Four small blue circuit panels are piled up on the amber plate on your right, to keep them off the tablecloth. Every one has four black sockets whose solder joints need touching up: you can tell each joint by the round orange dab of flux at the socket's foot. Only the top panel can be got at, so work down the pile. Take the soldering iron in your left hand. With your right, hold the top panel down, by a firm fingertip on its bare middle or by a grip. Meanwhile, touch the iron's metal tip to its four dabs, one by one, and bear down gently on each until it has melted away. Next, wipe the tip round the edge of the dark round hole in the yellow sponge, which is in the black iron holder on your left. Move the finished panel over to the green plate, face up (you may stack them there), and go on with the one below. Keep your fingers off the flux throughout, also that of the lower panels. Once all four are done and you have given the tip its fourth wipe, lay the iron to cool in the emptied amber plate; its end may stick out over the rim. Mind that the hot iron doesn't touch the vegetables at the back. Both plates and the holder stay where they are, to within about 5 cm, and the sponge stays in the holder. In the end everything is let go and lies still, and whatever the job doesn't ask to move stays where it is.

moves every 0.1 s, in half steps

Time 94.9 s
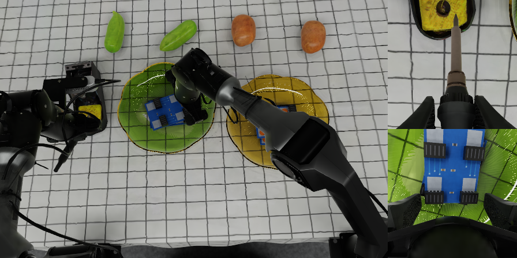C571 R486708340487598512462484591092 L429682312500599517600499504026

R500458500505500506500
R527452496498504507500
R555456489492508506500
R561472490488508504500
R571488489488510507500 L509500508504504502490
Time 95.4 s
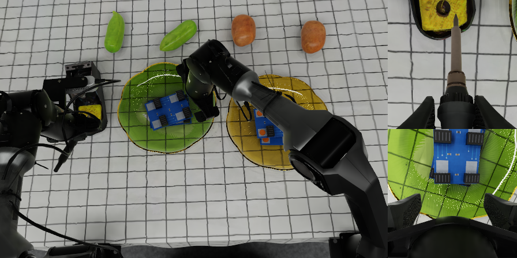C571 R493700338485598510466485593092 L429682312500599517600499504026

R574498487489510512500 L518500516507508502490
R581502486488510514500 L523500525512510503490
R581500489490512516500 L536500538517512502490
R581500489491512517500 L547500547521516504490
R581500489493512516500 L556500550522518502490
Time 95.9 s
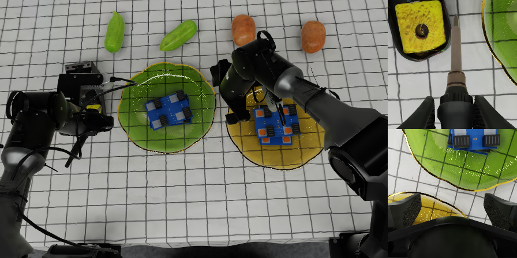C571 R511700335478597504474490596092 L436682318500597526600501495026

R581500489493512516505 L563500550524520501490
R581500489493512516505 L567502549523522500490
R582500488491512517500 L570502546523522500490
R582500488490512516500 L577500541522522498490
R582500488491512515500 L580498536523522497490
